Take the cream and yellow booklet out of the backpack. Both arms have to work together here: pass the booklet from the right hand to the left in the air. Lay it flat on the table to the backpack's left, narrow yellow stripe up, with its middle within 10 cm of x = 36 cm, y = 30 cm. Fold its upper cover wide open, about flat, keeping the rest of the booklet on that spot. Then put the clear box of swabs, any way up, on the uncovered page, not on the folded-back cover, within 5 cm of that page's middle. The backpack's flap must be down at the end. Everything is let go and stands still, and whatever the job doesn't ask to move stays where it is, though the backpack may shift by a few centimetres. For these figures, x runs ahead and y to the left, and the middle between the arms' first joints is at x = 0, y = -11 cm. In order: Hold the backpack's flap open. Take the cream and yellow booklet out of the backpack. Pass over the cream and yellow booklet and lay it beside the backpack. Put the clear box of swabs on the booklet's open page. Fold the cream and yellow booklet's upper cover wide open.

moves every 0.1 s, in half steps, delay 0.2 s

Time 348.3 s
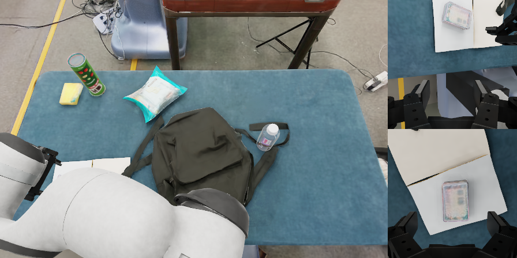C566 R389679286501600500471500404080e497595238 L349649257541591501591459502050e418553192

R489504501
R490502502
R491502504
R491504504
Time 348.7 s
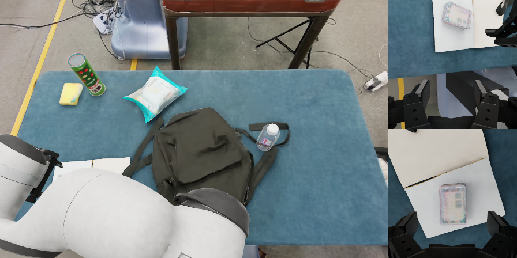C566 R389680285502600499473500404080e497595238 L349649257541591501591459502050e418553192

R493504503
R494504501
R496502500
R496500502
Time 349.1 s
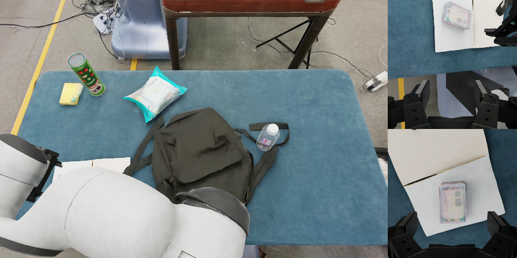C566 R389681286500600499473499404080e497595239 L349649257541591501591459502050e418553192

R496498502
R497496504
R497496504
hold
hold
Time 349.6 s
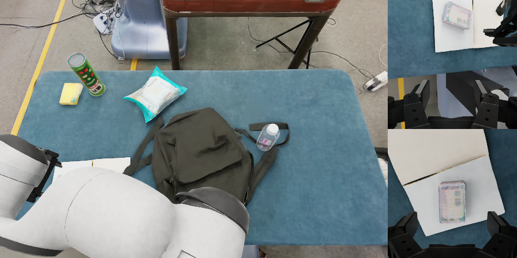C566 R388681286500600499473499404080e497596239 L349649257541591501591459502050e418553192

hold
hold
hold
hold
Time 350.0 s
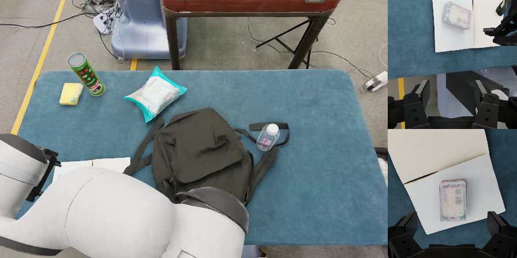C566 R388680286500600499473499404080e497596239 L349649257541591501591459502050e418553192

hold
hold
hold
hold
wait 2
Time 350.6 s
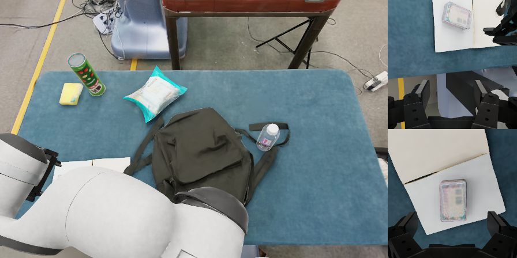C566 R388681286500600499473499404080e497596239 L349649257541591501591459502050e418553192

hold
hold
hold
hold
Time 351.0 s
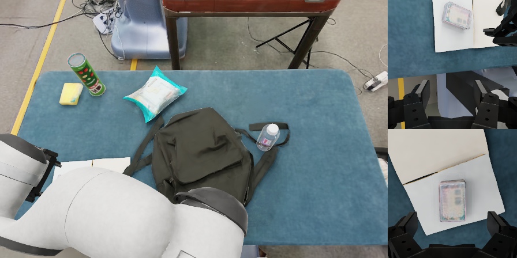C566 R388681286500600499473499404080e497596239 L349649257541591501591459502050e418553192

hold
hold
hold
hold
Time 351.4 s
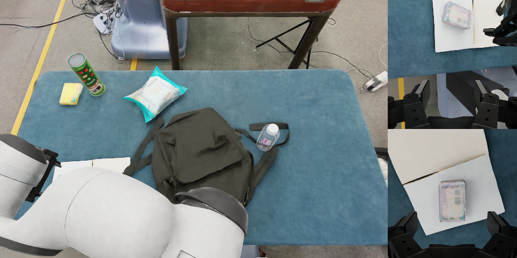C566 R388681286500600499473499404080e496596239 L349649257541591501591459502050e418553192

done
